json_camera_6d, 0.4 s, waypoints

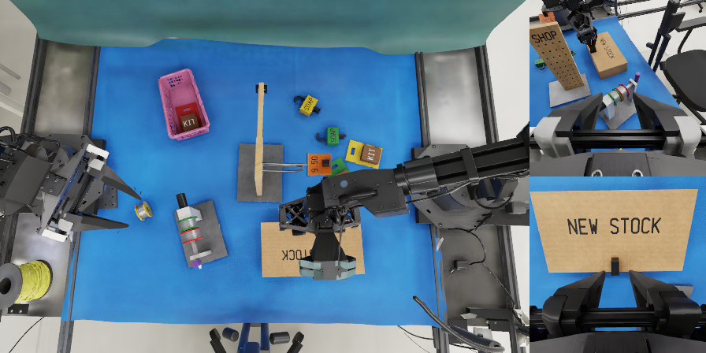R 103 106 667, -1 38 92, -100 3 -2, 33. L -231 55 520, 83 41 37, -37 91 -18, 43. Camera 771, 1 -19 -98
{"right": {"position": [0.103, 0.106, 0.667], "rotation": [0.032, 0.923, -0.383, -0.999, 0.025, -0.023], "gripper": 0.033}, "left": {"position": [-0.231, 0.055, 0.520], "rotation": [0.415, -0.014, -0.910, -0.370, 0.911, -0.183], "gripper": 0.043}}

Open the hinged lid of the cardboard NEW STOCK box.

{"right": {"position": [0.108, 0.116, 0.698], "rotation": [0.022, 0.922, -0.386, -1.000, 0.021, -0.007], "gripper": 0.032}, "left": {"position": [-0.231, 0.055, 0.520], "rotation": [0.416, -0.014, -0.909, -0.369, 0.911, -0.182], "gripper": 0.043}}
